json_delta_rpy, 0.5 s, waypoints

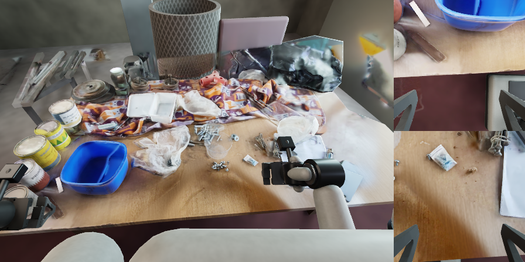R 424 -209 122, 54 1 -84, 3 -100 1, 89. L 271 486 180, 46 2 -89, 3 -100 0, 89. Base. Camera 65 60 688, 70 0 -71, 0 -100 0

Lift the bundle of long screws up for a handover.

{"right": {"position": {"x": 0.1, "y": 0.1, "z": 0.0}, "rotation": {"roll": 0.0, "pitch": 0.0, "yaw": 0.1}}, "left": {"position": {"x": 0.0, "y": -0.1, "z": 0.0}}, "base": {"forward": 24.2, "left": -3.1, "turn_left": -0.4}}
